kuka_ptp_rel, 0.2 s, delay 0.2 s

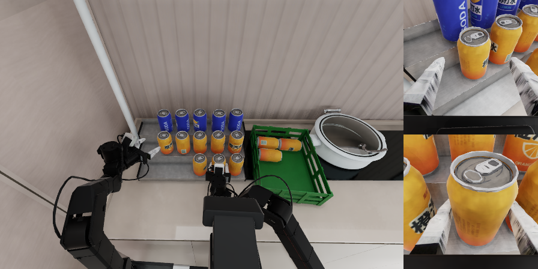R joints 53 134 -65 -66 -55 1, 426 -2 101, 99 -4 -15, -4 -100 2, 66. L joints 11 93 -47 -37 -40 8, 428 299 234, 84 -49 -23, -50 -87 0, 82. Camera -46 46 843, 66 4 -75, 6 -100 -1

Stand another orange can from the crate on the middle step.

R: PTP_REL {A1 2.03, A2 -1.57, A3 3.29, A4 -0.97, A5 -1.83, A6 0.60}
R: GRIP(76.4)
